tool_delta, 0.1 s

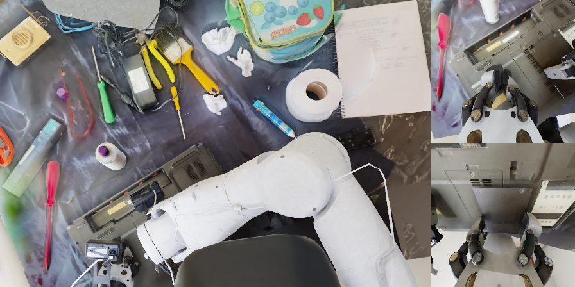R -79 1230 6, 1 100 1, 85 -1 53, 79. L -209 1227 -17, 2 63 78, 100 0 -3, 0. Camera 1286, 0 99 17, 100 0 0

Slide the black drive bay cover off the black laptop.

R501495506501501500483 L495500501500499500500
